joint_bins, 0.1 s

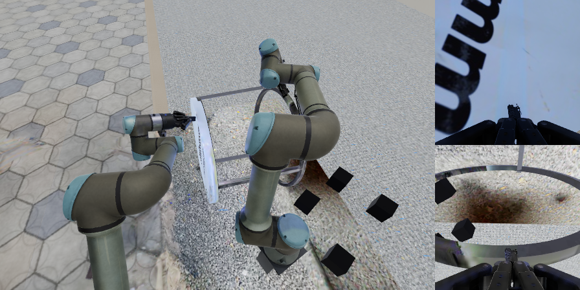R joints 49 -75 83 -112 -116 65, 503 -662 622, -12 -46 -88, 95 -30 3, 1. L joints 62 -47 80 -173 -148 35, 654 -206 570, -3 -94 -34, 100 -3 -1, 0. Camera -69 118 1321, 53 -34 -77, -54 -84 0

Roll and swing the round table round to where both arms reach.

128 128 128 128 129 128 0 128 128 129 128 128 128 1
